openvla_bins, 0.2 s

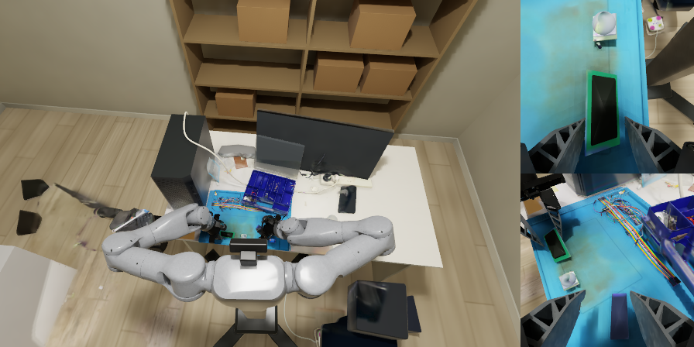R -1 251 1295, -56 6 82, 60 -66 45, 42. L -190 305 1351, 36 48 80, -11 87 -48, 38. Camera 1329, -1 -52 -85

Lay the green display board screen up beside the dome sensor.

129 130 131 135 126 129 134 128 128 128 128 128 128 164
